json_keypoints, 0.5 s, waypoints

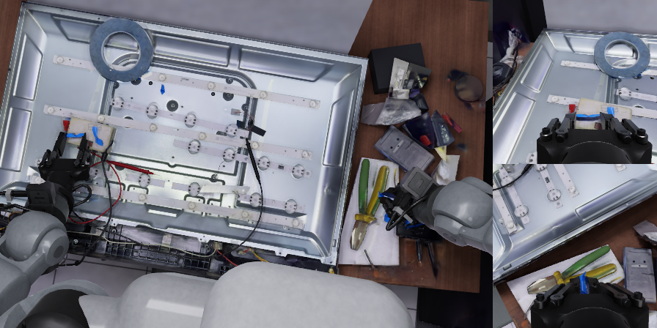R 300 -229 117, 14 24 -96, 90 -44 2, 12. L 313 399 119, 77 13 -62, 17 -98 0, 38. Camera 108 13 1361, 17 3 -99, 17 -99 0
{"right": {"points": [283.7, -257.4, 232.1, 285.8, -221.8, 116.4, 314.4, -235.8, 117.0]}, "left": {"points": [220.6, 382.7, 193.9, 318.2, 370.1, 119.4, 308.0, 427.6, 119.1]}}

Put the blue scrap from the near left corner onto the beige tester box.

{"right": {"points": [266.1, -332.7, 204.0, 267.0, -302.1, 87.2, 291.1, -313.6, 87.4]}, "left": {"points": [220.4, 382.6, 193.7, 317.7, 372.4, 119.3, 308.3, 425.2, 119.1]}}
